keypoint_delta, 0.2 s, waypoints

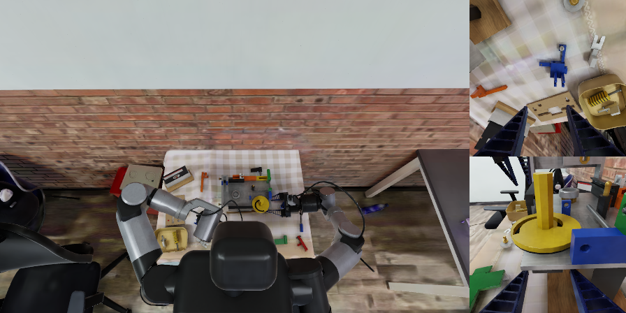R 164 1165 309, -98 18 -2, -2 1 100, 51. L -131 1112 230, -11 97 20, -40 14 -91, 47. Camera 1296, 0 89 45, 100 0 0

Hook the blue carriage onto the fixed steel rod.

R500500500500500504500500495 L485530500494498506493501497
